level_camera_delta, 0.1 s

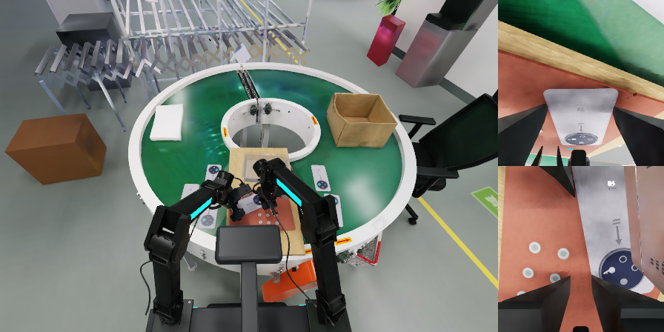R 85 836 484, -5 100 -3, -28 2 96, 23. L -23 851 484, 42 88 21, -45 0 89, 74. Camera 922, 2 76 64, 100 -2 0

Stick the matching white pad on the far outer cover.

R493501489501501501501 L504499504502501498485
